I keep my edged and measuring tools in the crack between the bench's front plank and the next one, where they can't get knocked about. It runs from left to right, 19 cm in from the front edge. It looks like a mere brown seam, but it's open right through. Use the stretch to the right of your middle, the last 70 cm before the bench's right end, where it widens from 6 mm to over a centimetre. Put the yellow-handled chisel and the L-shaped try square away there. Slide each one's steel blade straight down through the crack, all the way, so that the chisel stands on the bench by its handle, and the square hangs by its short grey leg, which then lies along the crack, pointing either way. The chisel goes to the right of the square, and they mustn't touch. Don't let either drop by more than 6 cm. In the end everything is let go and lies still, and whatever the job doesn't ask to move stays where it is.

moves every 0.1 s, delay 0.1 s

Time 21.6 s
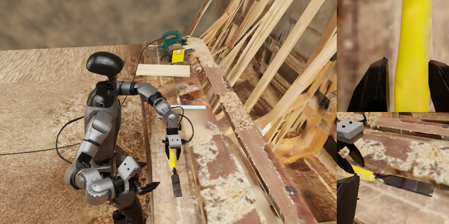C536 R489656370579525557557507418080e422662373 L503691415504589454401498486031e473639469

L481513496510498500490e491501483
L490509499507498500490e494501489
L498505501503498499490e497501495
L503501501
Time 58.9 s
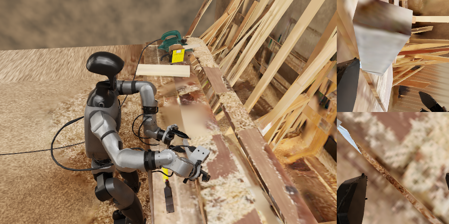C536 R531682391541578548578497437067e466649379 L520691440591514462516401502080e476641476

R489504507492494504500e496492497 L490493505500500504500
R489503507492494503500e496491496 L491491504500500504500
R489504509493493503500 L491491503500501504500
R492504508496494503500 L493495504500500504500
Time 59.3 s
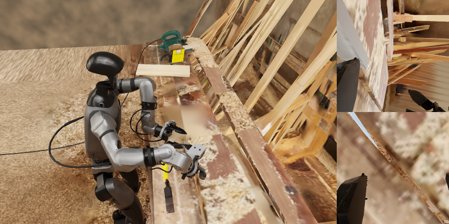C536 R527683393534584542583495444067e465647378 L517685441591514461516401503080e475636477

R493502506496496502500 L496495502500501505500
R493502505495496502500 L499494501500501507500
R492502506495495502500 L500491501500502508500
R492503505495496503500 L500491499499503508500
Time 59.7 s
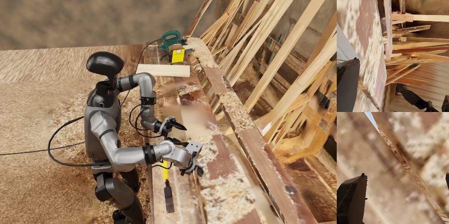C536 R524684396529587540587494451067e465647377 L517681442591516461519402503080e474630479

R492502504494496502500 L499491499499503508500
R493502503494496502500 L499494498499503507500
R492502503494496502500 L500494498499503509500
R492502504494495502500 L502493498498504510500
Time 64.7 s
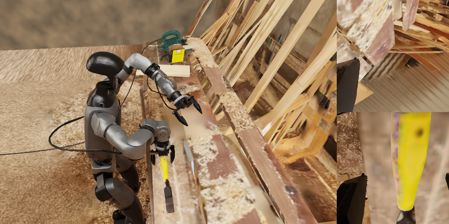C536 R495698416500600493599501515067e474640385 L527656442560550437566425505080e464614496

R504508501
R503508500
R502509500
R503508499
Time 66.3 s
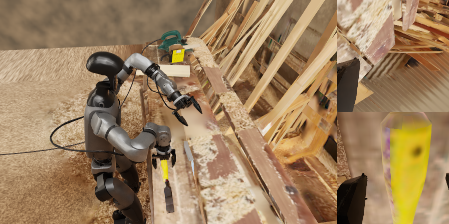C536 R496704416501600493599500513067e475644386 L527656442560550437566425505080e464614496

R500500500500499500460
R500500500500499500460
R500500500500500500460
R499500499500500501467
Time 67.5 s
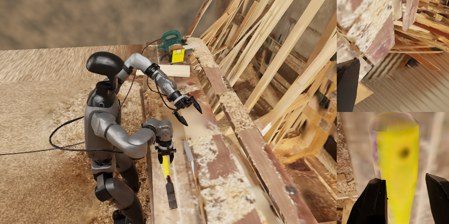C536 R498697416501600492599500513032e474639386 L527656442560550437566425505080e464614496

R501498502
R502499502
R502499502
R502498502
R501499502
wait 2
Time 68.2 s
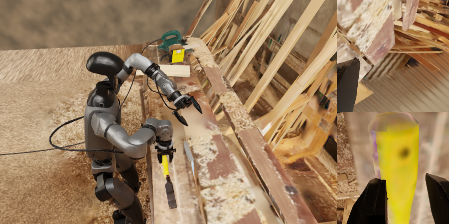C536 R498697416501600493599500514032e474639386 L527656442560550437566425505080e464614496

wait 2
R503496499502502498490
R507493498504505496490
R512487496507509492490
R515483495509513489490
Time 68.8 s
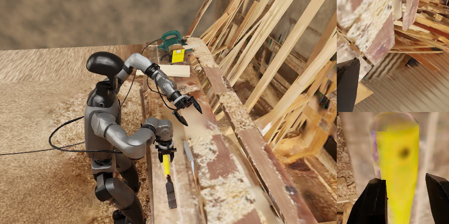C536 R499695416504600496599497510032e473639385 L527656442560550437566425505080e464614496

R519479494511515487490
R520477495512514486490
R521475494512514486490
R522474494512514486490
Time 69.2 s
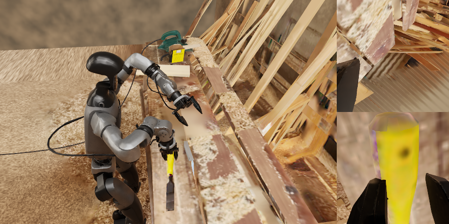C536 R505688413518598507598483492032e468638380 L527656442560550437566425505080e464614496

R522473493512515486490
R522472492513515485490
R523471491513515485490
R523470491513515485490
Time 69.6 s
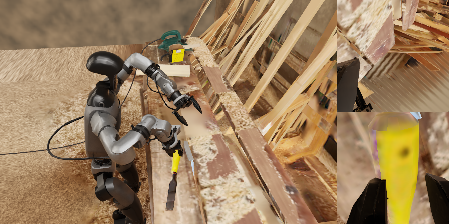C536 R512680411535592516591471472032e464638377 L527656442560550437566425505080e464614496

R523468491513515485490
R521468489513515485490
R520468488513514485490
R520468487514514485490
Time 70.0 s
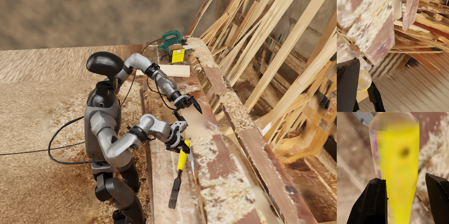C536 R518672408552583523579464451032e461639375 L527656442560550437566425505080e464614496

R519467486514514484490
R518466486514514484490
R516467486515513484490
R516468485515513484490
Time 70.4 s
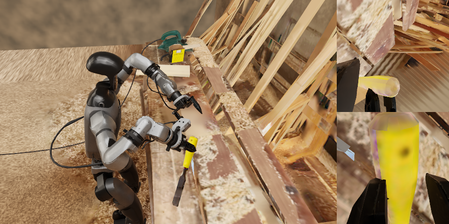C536 R524663404567569526564463433032e458642374 L527656442560550437566425505080e464614496

R514471483514513485490e494510497
R513471483514513485490e494511498
R511474483515512485490
R510475484516511484490
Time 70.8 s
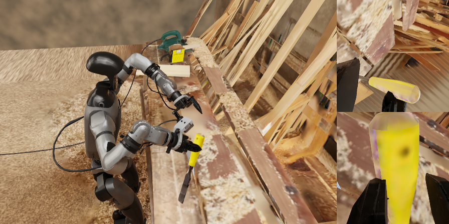C536 R529655399581554525547468418032e457647373 L527656442560550437566425505080e464614496

R508478483515512484490
R507480483514512484490
R504485489508507489490
R503488490508507490490
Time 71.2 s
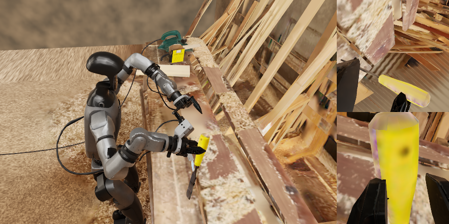C536 R532651393591535521529481406032e456657374 L527656442560550437566425505080e464614496

R503490489509507489490
R502492491508506490490
R502492492506506491490
R502492492506507491490
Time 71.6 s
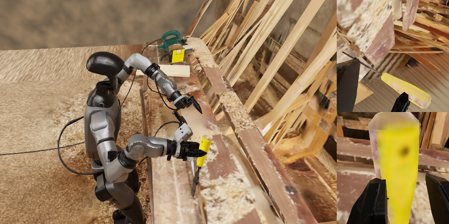C536 R533650390595525518522489403032e456662376 L527656442560550437566425505080e464614496

R502495492507507491490
R501495493505505492490
R501493493504505492490
R501494494505505492490
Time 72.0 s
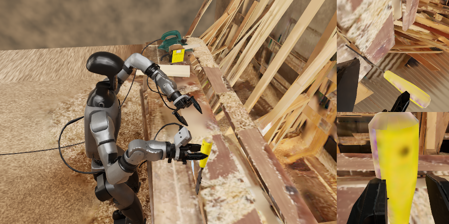C536 R534650388598517513514498401032e455667378 L527656442560550437566425505080e464614496

R500495497503503494490
R499494499500501496490
R499494501497500497490
R499495502497500498490
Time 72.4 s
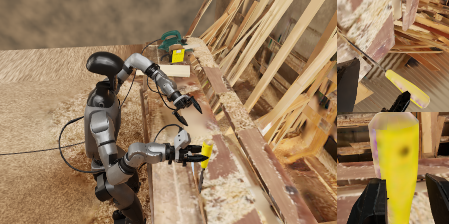C536 R534650386599512510510503401032e455670380 L527656442560550437566425505080e464614496

R499495502497500498490
R499496503
R500497503
R500498502
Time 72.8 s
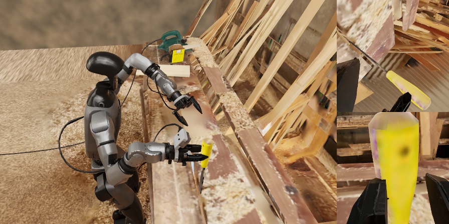C536 R534649386599511510510501400032e455670380 L527656442560550437566425505080e464614496

hold
hold
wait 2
R500504500
R500507500
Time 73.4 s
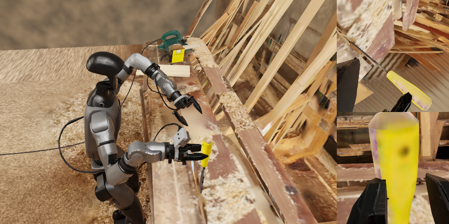C536 R534649386599510510510500401032e454670379 L527656442560550437566425505080e464614496

R500509499
R500508500
R500508500
R500508501
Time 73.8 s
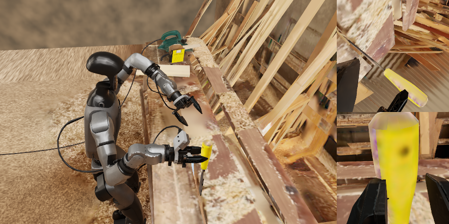C536 R534651386599511509509500400032e453671380 L527656442560550437566425505080e464614496

R501506500
R501503501
hold
R500502499
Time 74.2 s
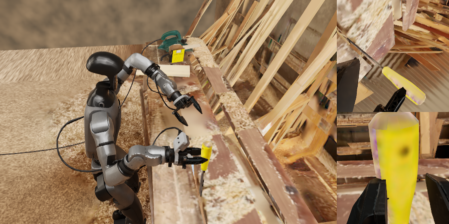C536 R534653386599510510510500400032e452672380 L527656442560550437566425505080e464614496

hold
hold
hold
hold
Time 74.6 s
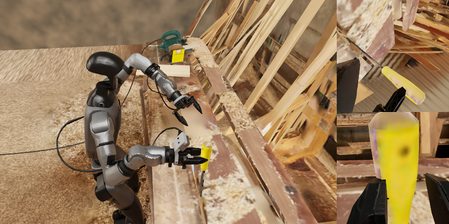C536 R534653386599510510510500400032e452672380 L527656442560550437566425505080e464614496

R500502499
R499503499
R499506500
R499508501
R500505502
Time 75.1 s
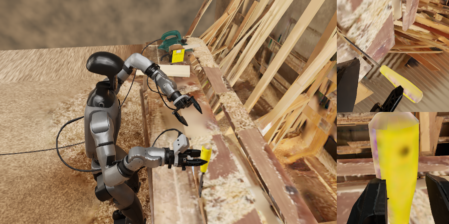C536 R534655385599511509509501400032e451673381 L527656442560550437566425505080e464614496

R500504503
R500504503
R500507502
R500504502
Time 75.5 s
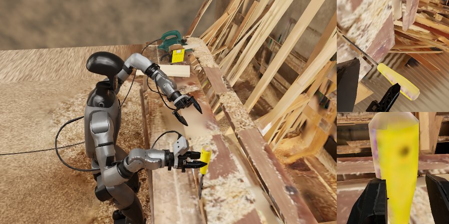C536 R534657385599511509509501400032e450674381 L527656442560550437566425505080e464614496

R500504502
R500505502
R500505502
R501502502
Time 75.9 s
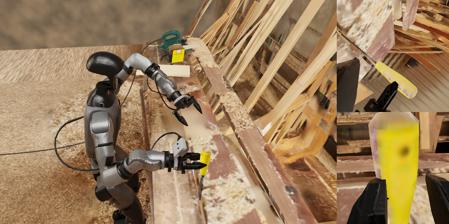C536 R533659386599510509509500400032e449675381 L527656442560550437566425505080e464614496

hold
hold
hold
hold
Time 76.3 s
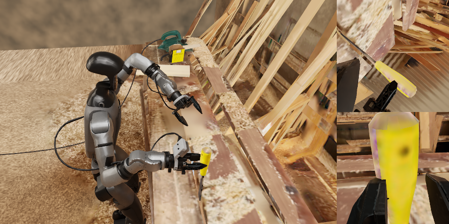C536 R534660386599511509509500400032e448676382 L527656442560550437566425505080e464614496

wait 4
R500502501
R500505500
R499515500
R499524499
R500532499
R500534499
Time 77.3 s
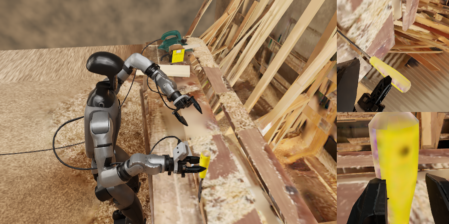C536 R533665386599511510510501400032e446678383 L527656442560550437566425505080e464614496

R500536499
R500535500
R500523500
R500520501
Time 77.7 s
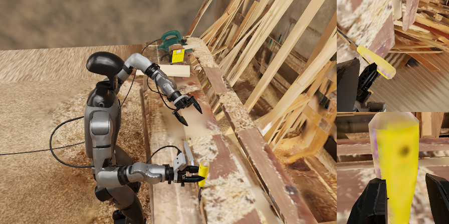C536 R534678386599511509509501400032e442682387 L527656442560550437566425505080e464614496

R500519501
R499521501
R499516500
R499513501
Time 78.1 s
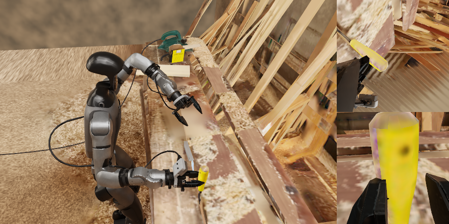C536 R534684386599510509509500400032e441684389 L527656442560550437566425505080e464614496

R499512501
R499511501
R499510501
R499509501
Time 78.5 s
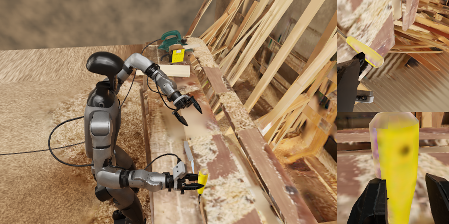C536 R534688386599510509509500400032e441685390 L527656442560550437566425505080e464614496

R499507502
R499505502
R499506502
R499505502
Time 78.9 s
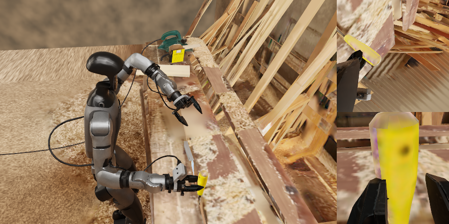C536 R534690386599510509509500400032e441685391 L527656442560550437566425505080e464614496

R500503502
R500501502
R499501502
R500501502
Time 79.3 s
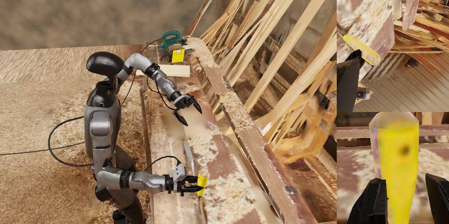C536 R534691386599510509509500400032e441685391 L527656442560550437566425505080e464614496

R500501502
R499502502
R500501502
R500501502
R499501501
R500501501
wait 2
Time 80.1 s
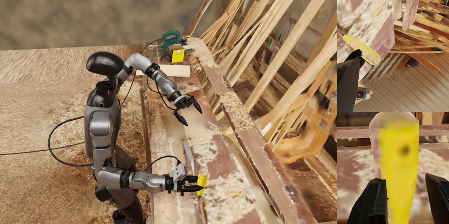C536 R534690386599510509509500400032e441685391 L527656442560550437566425505080e464614496

hold
R500501500501500501532
R500501500501500501532
R500501499500500500526
R500499499500501500507
hold
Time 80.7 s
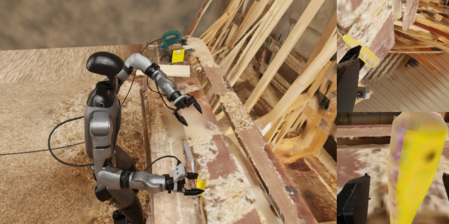C536 R534691386599511510510500400062e441685391 L527656442560550437566425505080e464614496

hold
hold
R488499499
R480499498
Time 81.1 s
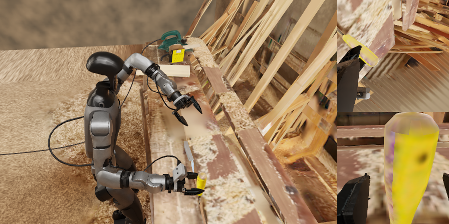C536 R533691386599511510510500400062e440685391 L527656442560550437566425505080e464614496

R477497498
R487495499
R489496499
R489498498
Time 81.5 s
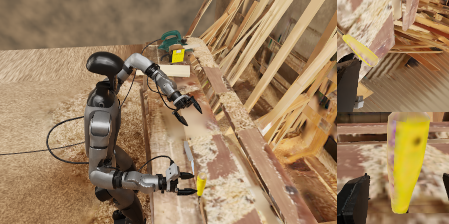C536 R527690386599511510510500401062e434685390 L527656442560550437566425505080e464614496

R487499497
R490498498
R491498498
R491498498
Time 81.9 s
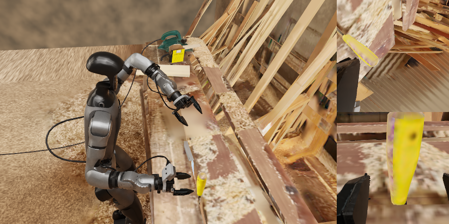C536 R523690385599511509510500400062e430685390 L527656442560550437566425505080e464614496

R491498497
R491498498
R494499498
R497499498
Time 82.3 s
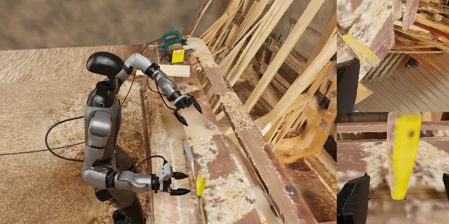C536 R521690385599511509510500400062e428684390 L527656442560550437566425505080e464614496

R498500498
R498500498
R498501498
R498501498
R499501498
hold
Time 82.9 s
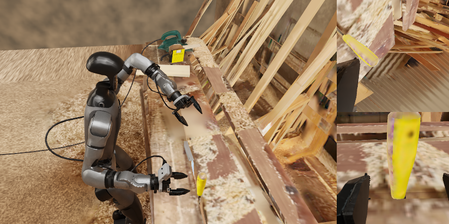C536 R520689385599511509509500400062e427684390 L527656442560550437566425505080e464614496

hold
hold
hold
hold
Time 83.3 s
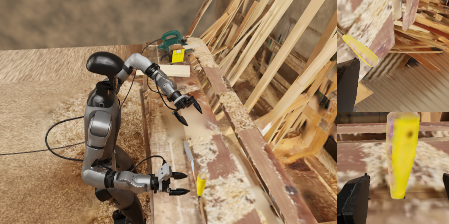C536 R520689385599510509509500400062e427684390 L527656442560550437566425505080e464614496

hold
hold
hold
hold
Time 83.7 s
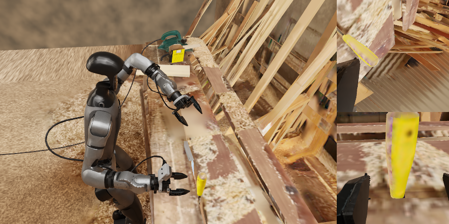C536 R520689385599511509509500400062e427684390 L527656442560550437566425505080e464614496

hold
hold
hold
hold
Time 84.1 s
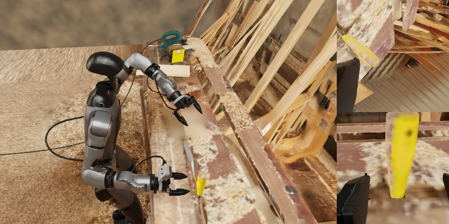C536 R520689385599511509509500400062e427684390 L527656442560550437566425505080e464614496

done
